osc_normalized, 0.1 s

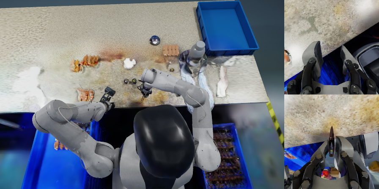R 462 23 87, -2 13 -99, -35 -93 -12, 12. L 405 259 109, 57 -28 -77, -52 -85 -8, 38. Camera -42 47 1202, 41 0 -91, -4 -100 -1

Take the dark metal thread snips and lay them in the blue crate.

[0.011, 0.060, 0.006, 0.028, -0.004, -0.104, 1.00, 0.007, -0.092, 0.009, -0.002, -0.031, -0.022, 0.41]
